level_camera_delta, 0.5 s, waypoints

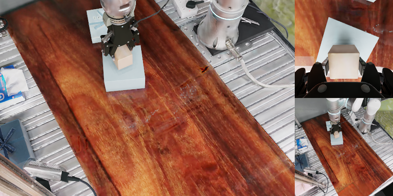R -69 861 604, -1 100 0, 88 1 47, 57. Camera 998, 2 89 45, 100 -2 0

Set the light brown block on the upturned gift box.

R504515502500500499528
